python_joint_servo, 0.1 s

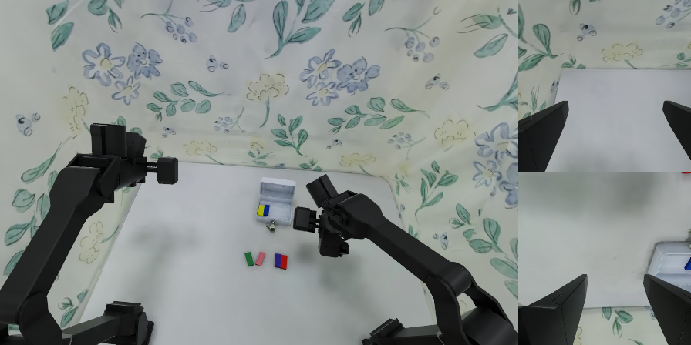R joints 32 85 64 -51 14 -145, 295 -174 134, 39 -4 -92, 9 100 -1, 50. L joints -1 70 74 -45 0 -1, 349 306 293, 76 -1 -65, 0 -100 1, 86. Camera -68 7 803, 63 2 -78, 7 -100 2
right.servo_j([0.563, 1.482, 1.121, -0.892, 0.242, -2.530])
right.gripper.move(0.050)
left.servo_j([-0.015, 1.215, 1.294, -0.791, -0.008, -0.015])
left.gripper.move(0.086)

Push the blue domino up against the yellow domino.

finish()
